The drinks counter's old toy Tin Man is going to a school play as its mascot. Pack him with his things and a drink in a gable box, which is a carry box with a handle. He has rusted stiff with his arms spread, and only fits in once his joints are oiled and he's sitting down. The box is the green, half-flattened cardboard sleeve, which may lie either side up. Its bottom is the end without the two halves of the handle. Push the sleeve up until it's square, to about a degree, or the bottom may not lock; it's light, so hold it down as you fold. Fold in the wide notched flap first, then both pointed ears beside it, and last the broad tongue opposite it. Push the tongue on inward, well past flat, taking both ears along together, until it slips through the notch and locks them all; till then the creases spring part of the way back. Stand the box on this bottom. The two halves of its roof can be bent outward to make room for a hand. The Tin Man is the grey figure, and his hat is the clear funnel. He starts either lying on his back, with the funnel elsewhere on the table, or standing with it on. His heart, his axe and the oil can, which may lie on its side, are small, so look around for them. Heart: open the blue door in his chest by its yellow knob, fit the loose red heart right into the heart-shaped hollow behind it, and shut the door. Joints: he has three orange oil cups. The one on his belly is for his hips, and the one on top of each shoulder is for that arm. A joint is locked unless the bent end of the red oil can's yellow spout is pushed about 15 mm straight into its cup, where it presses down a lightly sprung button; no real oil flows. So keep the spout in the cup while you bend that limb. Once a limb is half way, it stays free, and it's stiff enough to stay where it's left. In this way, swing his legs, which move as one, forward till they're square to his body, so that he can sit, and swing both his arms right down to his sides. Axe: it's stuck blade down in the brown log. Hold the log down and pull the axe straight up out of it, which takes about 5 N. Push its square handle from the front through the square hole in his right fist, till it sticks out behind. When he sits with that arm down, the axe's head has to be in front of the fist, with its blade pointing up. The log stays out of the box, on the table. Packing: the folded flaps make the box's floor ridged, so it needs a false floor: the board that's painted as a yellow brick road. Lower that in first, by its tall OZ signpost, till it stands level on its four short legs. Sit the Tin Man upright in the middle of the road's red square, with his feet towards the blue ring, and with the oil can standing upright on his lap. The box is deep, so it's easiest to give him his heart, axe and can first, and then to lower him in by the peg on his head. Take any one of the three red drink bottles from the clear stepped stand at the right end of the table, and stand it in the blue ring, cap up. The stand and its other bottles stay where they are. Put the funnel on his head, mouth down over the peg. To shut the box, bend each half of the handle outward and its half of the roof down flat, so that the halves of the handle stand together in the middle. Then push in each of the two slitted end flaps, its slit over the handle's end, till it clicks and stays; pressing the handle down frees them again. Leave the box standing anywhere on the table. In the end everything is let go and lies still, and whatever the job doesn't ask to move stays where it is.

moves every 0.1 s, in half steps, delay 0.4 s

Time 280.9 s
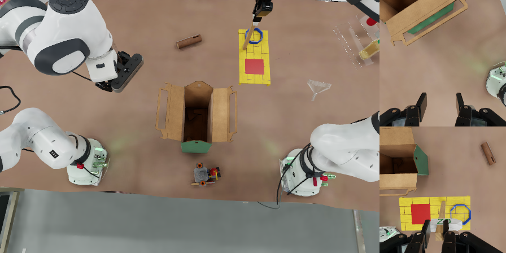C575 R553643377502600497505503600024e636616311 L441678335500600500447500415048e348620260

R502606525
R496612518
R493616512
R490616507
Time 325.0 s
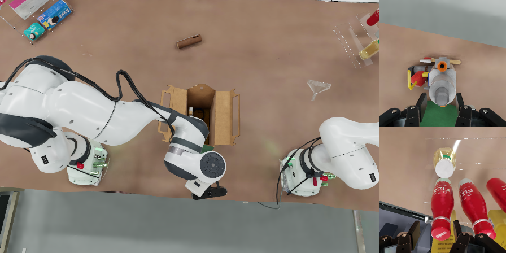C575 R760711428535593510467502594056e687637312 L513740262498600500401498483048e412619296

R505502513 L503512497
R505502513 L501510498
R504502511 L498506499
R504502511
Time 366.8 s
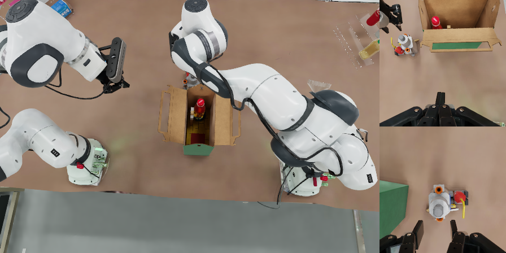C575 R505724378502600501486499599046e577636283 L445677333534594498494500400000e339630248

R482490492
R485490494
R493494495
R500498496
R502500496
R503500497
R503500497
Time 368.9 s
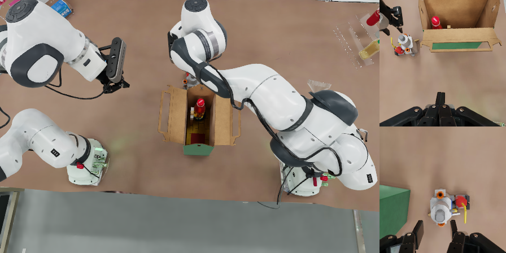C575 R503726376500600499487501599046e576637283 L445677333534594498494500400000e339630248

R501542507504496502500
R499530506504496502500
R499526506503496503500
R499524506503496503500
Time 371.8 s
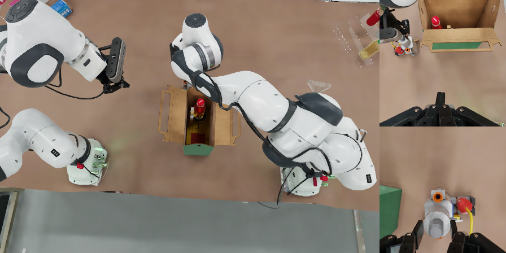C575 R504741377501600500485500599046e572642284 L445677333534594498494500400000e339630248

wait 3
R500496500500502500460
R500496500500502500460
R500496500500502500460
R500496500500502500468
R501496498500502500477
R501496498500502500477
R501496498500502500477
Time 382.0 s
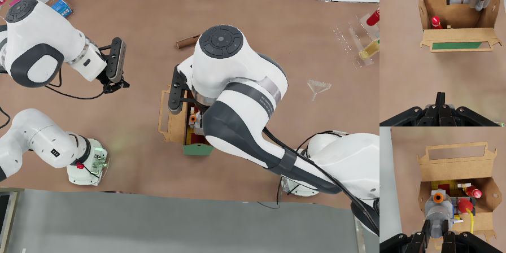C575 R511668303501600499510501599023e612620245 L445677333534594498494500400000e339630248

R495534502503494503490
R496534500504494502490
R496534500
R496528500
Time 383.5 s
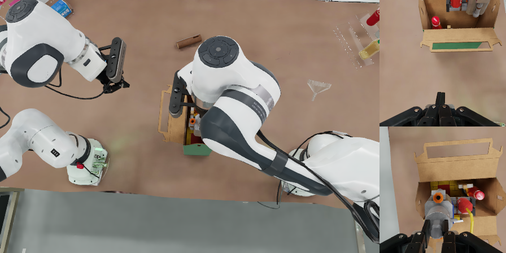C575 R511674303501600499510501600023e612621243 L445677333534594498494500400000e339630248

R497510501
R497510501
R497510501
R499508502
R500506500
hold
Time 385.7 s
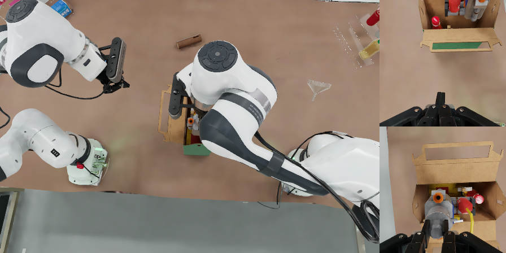C575 R510677304500600501508499600023e612621243 L445677333534594498494500400000e339630248

R497522501
R498522499
R496522498
R496528498
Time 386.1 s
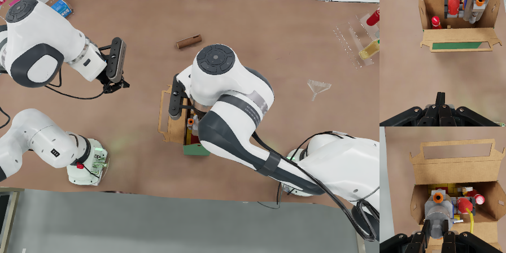C575 R510680304500600501508499600023e612621243 L445677333534594498494500400000e339630248

R496534498
R499540497
R501542498
R501544498
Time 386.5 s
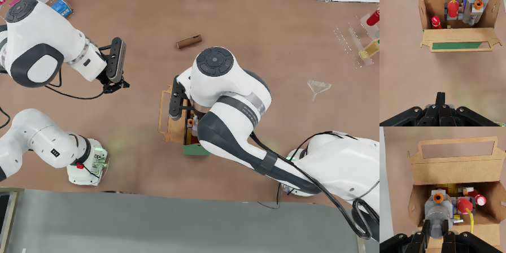C575 R510684304500600500508500600023e612622242 L445677333534594498494500400000e339630248

R501544498
R499544497
R500542496
R500546496
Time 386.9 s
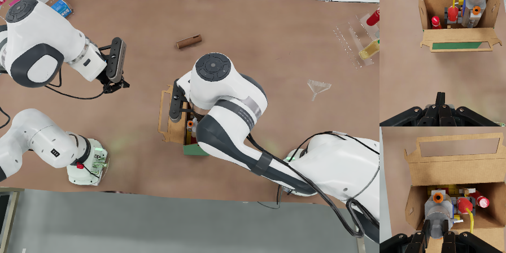C575 R510689305500600500508500600023e612622242 L445677333534594498494500400000e339630248

R499552497
R499556497
R501558498
R501558498
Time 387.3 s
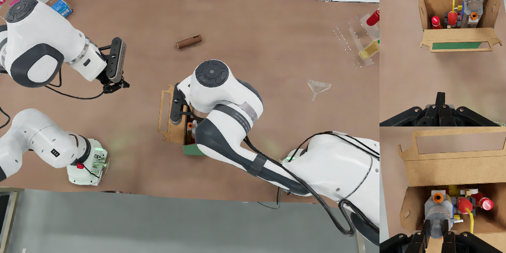C575 R510696304500600500508500600023e611623241 L445677333534594498494500400000e339630248

R500558500
R499558502
R498558504
R500558504
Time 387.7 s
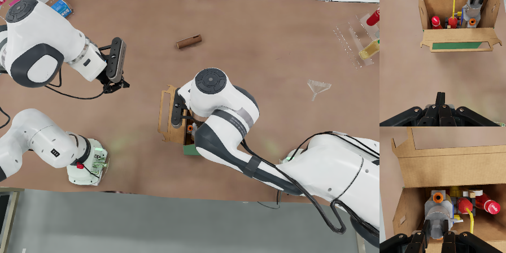C575 R510704304500600500508500600023e611623240 L445677333534594498494500400000e339630248

R499558502
R499540502
R499536502
R497534501
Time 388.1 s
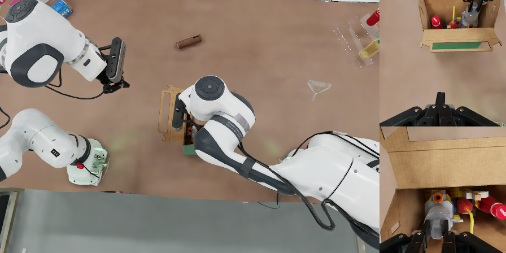C575 R510712304500600500508500600023e610624239 L445677333534594498494500400000e339630248

R497534501
R497526501
R498524499
R496520498
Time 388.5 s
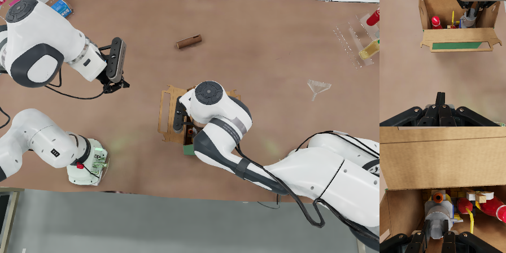C575 R510718304500600500508500600023e609625239 L445677333534594498494500400000e339630248

R496522498
R496524498
R498524499
R497522501
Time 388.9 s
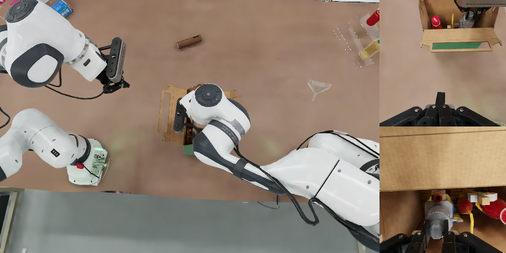C575 R510722304500600500508500600023e608625239 L445677333534594498494500400000e339630248

R497514501
R497510501
R496506498
R496504498
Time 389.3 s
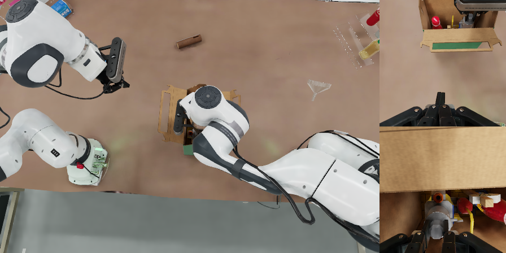C575 R510725304500600500508500600023e607625239 L445677333534594498494500400000e339630248

R497504497
R497504497
R497504497
R497504497
R495512498
R494520499
R495528502
R494530504500498500490
R497522503
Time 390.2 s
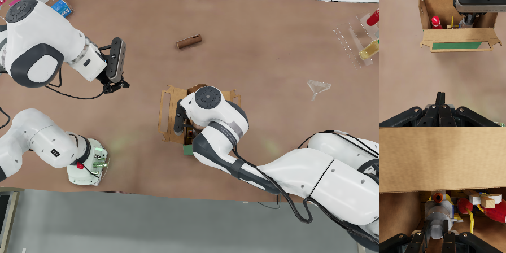C575 R510726304500600500508500600023e606626239 L445677333534594498494500400000e339630248

R497512501
R497510501
R498512499
R498516499
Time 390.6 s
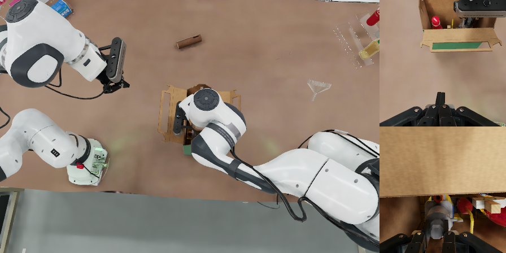C575 R509730304500600500508500600023e605626240 L445677333534594498494500400000e339630248

R498520499
R498520499
R498520499
R498520499
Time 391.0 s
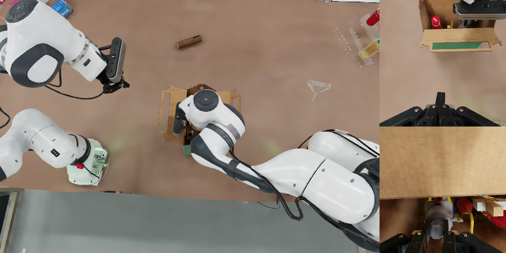C575 R509731304500600500508500600023e604627240 L445677333534594498494500400000e339630248

R498520499
R498516499
R498514499
R498514499
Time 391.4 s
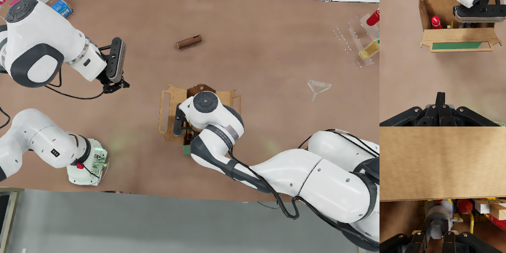C575 R509734304500600500508500600023e603627240 L445677333534594498494500400000e339630248

R498514499
R498514499
R498514499
R498514499
R498514499
R498514499
R498514499
R498514499
R498514499
R498506499500500500514
R498498499500500500506
R498496499500500500515
R502494496498500499507
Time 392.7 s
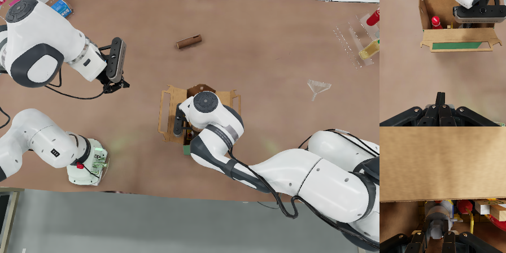C575 R509734305500600500508500600023e603627240 L445677333534594498494500400000e339630248

R507450494499500497506
R509404495
R512366492
R519348486496500494500
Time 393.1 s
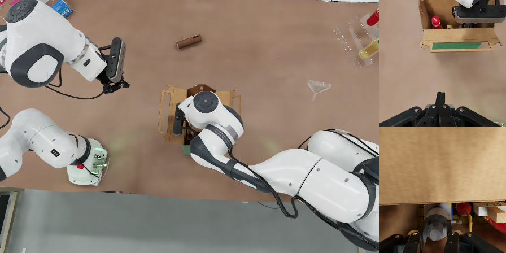C575 R508733305499600501507499600039e604627240 L445677333534594498494500400000e339630248

R522346484495502491500
R527350483496504489500
R545350507497506488500
R563350530497506488500
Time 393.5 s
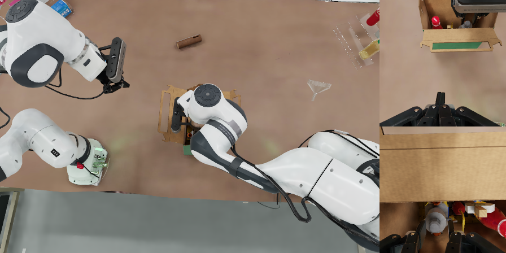C575 R506717306495600502506499600038e607625240 L445677333534594498494500400000e339630248

R599384569496506489500
R624418600496506489500
R648462617494502489500
R660492622491502490500
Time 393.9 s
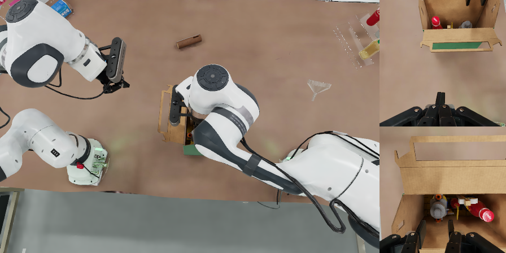C575 R508693308495600502505498600038e611623241 L445677333534594498494500400000e339630248

R671514612491500490500
R679524600491500490500
R687536582493506490500
R693542569496512494500
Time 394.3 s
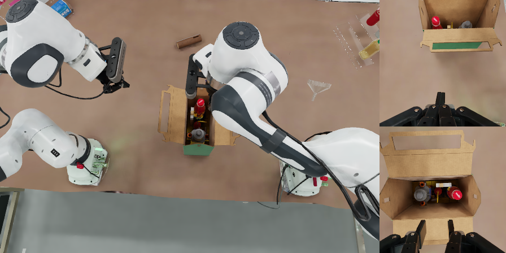C575 R523680327495600504508497600038e614621243 L445677333534594498494500400000e339630248

R698558552501534498500
R700570542507554503500
R699586530511570505500
R697598518513578506500
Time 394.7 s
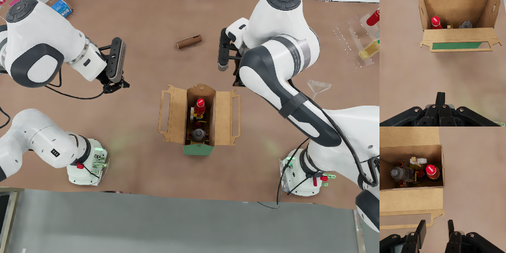C575 R547681344495600502510499599038e617620242 L445677333534594498494500400000e339630248

R693608508511584505500
R691614503508586506500
R687618501507588505500
R685618500504590506500
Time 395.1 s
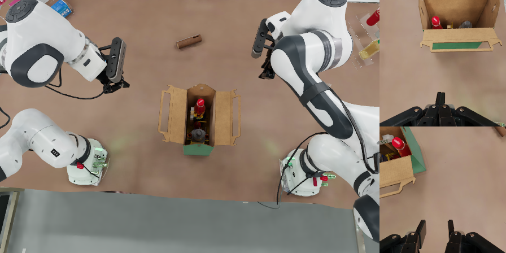C575 R574689353493599507537496593038e616625234 L445677333534594498494500400000e339630248

R682618499500590504500
R680616498498590505500
R678614497493588506500
R674616495490588507500
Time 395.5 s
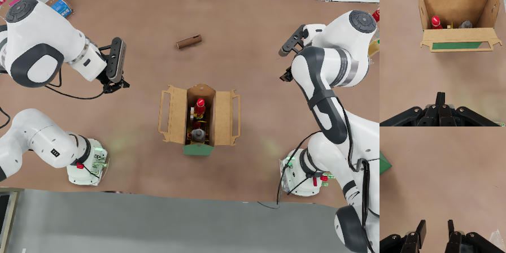C575 R602703357495599516572493569038e609633227 L445677333534594498494500400000e339630248

R669618498486586507500
R664622500481586509500
R652636501479580513500e505396703
R641648503478574516500e552384730
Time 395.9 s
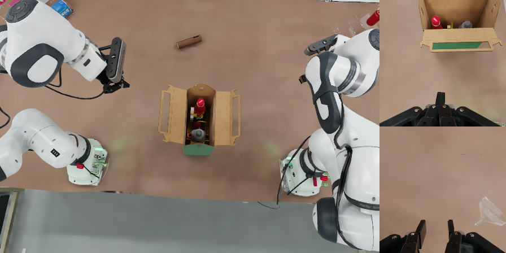C575 R630716360500598520595493532038e599635232 L445677333534594498494500400000e339630248

R604676502480550515500
R569696502484528517500
R518656504488512517500
R484610502490504518500
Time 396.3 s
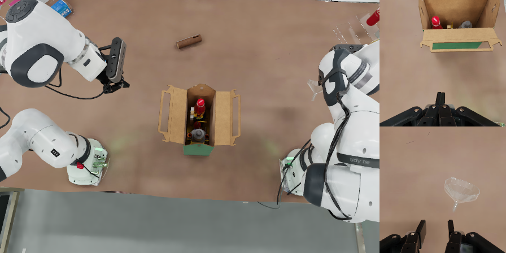C575 R657730361507598516599494491038e596627253 L445677333534594498494500400000e339630248

R470564500491500516500
R471534501493498510500
R476522494495498507500
R479520489493498506500
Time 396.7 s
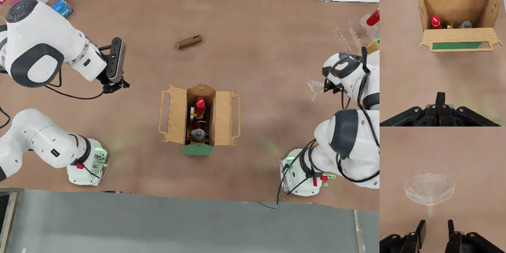C575 R669751361506599511597496478038e607615276 L445677333534594498494500400000e339630248

R480522485493498506500
R479522482493498506500
R479522482493498506500
R479522482493498506500
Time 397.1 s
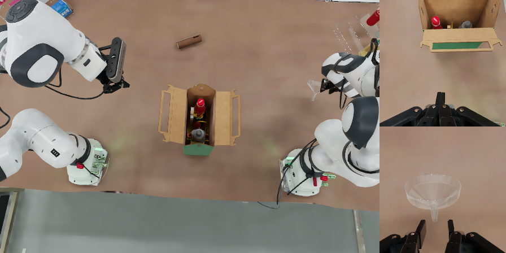C575 R668752363504599512598499478038e613613281 L445677333534594498494500400000e339630248

R479522482493498506500
R479522482493498506500
R481520483493498506500
R485516485494498504500
R490510489
R493506490
R495504491
R497504492
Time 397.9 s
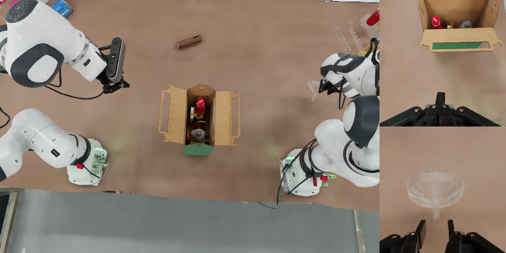C575 R667754362502599510598500479038e614613281 L445677333534594498494500400000e339630248

R496504494
R496502494
R497502497
R498500495
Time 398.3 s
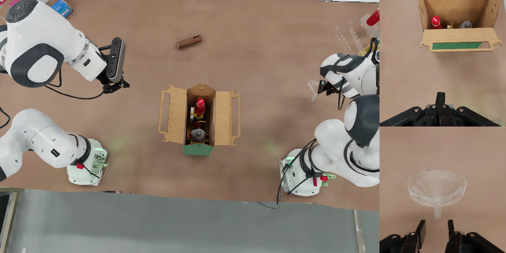C575 R666754362502600509598500479038e614613282 L445677333534594498494500400000e339630248

R497500497
R497500497
R497500497
R495524496503502499500
R493546495510504498500
R495568498514506497500
R494576499514504497500
R496564500512504499500
R498556505511504500500
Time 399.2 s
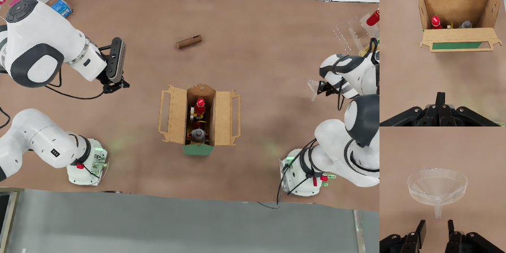C575 R666756362503599510598500478038e617612284 L445677333534594498494500400000e339630248

R500548511509502500500
R503542512509502500500
R504536515507502499500
R506532516507502499500
